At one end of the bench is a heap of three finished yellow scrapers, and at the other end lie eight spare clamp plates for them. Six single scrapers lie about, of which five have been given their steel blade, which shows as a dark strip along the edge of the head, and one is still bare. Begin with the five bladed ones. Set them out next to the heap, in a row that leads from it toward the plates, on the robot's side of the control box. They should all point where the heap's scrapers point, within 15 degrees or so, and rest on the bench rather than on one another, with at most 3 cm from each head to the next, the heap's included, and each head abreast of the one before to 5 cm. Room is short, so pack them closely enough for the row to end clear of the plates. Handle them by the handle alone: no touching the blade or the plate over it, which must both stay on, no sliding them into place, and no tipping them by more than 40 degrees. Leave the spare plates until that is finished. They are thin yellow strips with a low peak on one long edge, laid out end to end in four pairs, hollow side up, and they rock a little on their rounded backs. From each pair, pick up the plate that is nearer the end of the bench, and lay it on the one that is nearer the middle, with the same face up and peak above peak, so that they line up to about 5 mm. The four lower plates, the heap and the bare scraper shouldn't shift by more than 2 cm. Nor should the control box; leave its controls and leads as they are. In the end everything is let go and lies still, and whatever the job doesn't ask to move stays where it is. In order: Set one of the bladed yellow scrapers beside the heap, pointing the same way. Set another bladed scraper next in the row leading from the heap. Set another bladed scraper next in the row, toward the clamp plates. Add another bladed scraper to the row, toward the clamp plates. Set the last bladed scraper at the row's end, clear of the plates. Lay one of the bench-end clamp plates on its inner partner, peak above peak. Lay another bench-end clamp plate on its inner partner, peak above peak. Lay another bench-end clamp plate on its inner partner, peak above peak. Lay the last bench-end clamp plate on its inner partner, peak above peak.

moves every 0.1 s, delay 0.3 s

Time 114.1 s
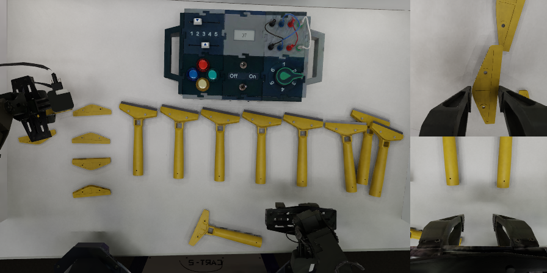C594 R552693190500600499600500499044 L400710252500600502521502402029

L536503498499506500490
L524503499499505499490
L518504499499504500490
L516504499500503500490
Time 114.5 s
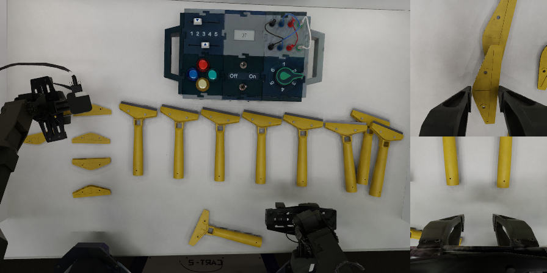C594 R552693190500600499600500499044 L410710251500600502516502401029

L516505498500504500490
L516507498499504500490
L513508499499504500490
L510510498499503500490
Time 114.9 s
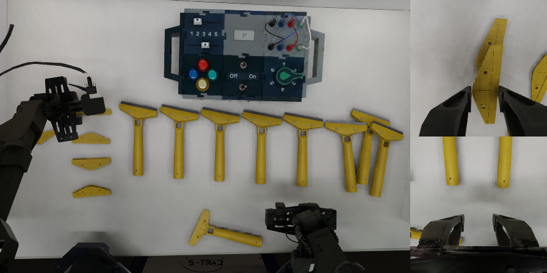C594 R552693190500600499600500499044 L416711251500600502512502401029

L508511498499503500490
L505514497499503500490
L504516496
L502517495
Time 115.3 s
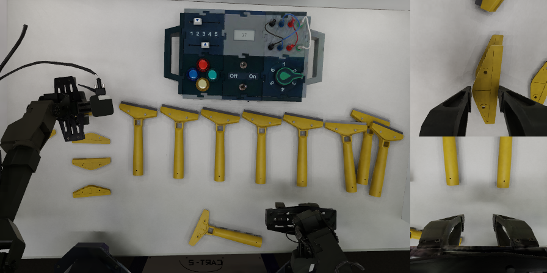C594 R552693190500600499600500499044 L419711252500600503509503400029

L502514495498502500490
L502512495497502500490
L502510495497502500490
L502509497
